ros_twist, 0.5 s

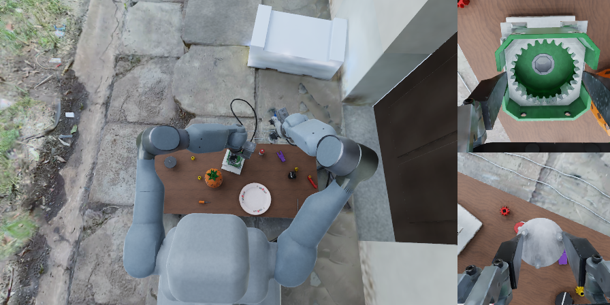R 542 -244 369, 23 12 -97, 44 -90 0, 39. L 455 -53 272, 0 0 -100, -96 29 0, 70. Camera 70 -38 1529, 31 1 -95, 3 -100 0

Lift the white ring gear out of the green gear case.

right_twist: {linear: {x: 0.000, y: 0.000, z: 0.000}, angular: {x: 0.00, y: 0.00, z: 0.00}}
right_gripper: {position: 0.032}
left_twist: {linear: {x: 0.001, y: 0.000, z: 0.054}, angular: {x: -0.01, y: 0.01, z: 0.00}}
left_gripper: {position: 0.061}
